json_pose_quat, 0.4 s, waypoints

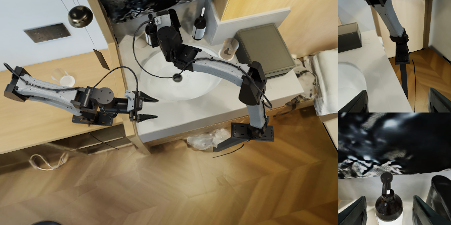R 350 104 304, 89 41 -19, 42 -91 -1, 49. L -5 77 273, 6 -98 -17, -100 -5 -7, 59. Camera -237 13 980, 30 1 -95, 8 -100 2
{"right": {"position": [0.350, 0.104, 0.304], "rotation": [0.140, -0.755, -0.163, -0.620], "gripper": 0.049}, "left": {"position": [-0.005, 0.077, 0.273], "rotation": [0.424, 0.537, -0.542, 0.488], "gripper": 0.059}}

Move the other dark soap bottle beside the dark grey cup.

{"right": {"position": [0.339, 0.094, 0.314], "rotation": [0.143, -0.753, -0.145, -0.626], "gripper": 0.050}, "left": {"position": [-0.005, 0.077, 0.272], "rotation": [0.419, 0.540, -0.546, 0.484], "gripper": 0.060}}
